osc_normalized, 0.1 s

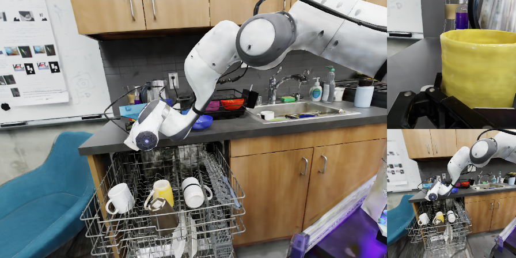R 824 359 68, 97 -22 -7, -22 -98 -1, 84. Camera -67 573 306, 83 -47 -32, -51 -86 -7

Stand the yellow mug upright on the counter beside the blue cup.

[-0.001, 0.000, -0.010, -0.004, -0.003, -0.007, 0.02]
